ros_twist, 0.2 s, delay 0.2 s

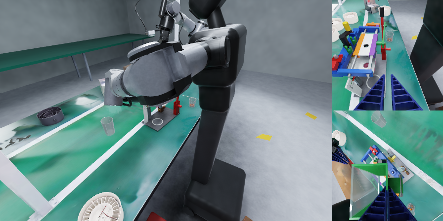R 359 -64 399, 2 53 -85, 58 -70 -42, 3. L 220 194 266, -11 -88 -46, -99 11 2, 13. Camera -163 769 644, 41 -72 -56, -87 -50 0

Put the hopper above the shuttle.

right_twist: {linear: {x: -0.042, y: 0.128, z: -0.026}, angular: {x: 0.17, y: 0.05, z: 0.67}}
right_gripper: {position: 0.000}
left_twist: {linear: {x: 0.000, y: 0.000, z: 0.000}, angular: {x: 0.00, y: 0.00, z: 0.00}}
left_gripper: {position: 0.012}
